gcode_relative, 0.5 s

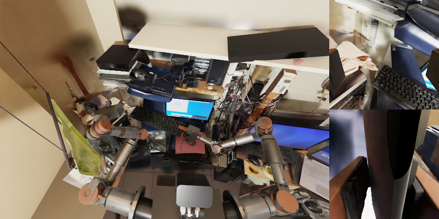R 490 3 261, 44 90 4, -1 -4 100, 23. L 473 419 543, 94 1 -35, 11 -96 25, 72. Camera -86 77 1183, 63 4 -77, 5 -100 -2

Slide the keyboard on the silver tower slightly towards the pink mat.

T1 G91 G1 X0.3 Y0.0 Z0.5 A0.0 B0.0 C0.5 S62.1
T2 G91 G1 X0.0 Y0.0 Z0.0 A0.0 B0.0 C0.0 S71.2
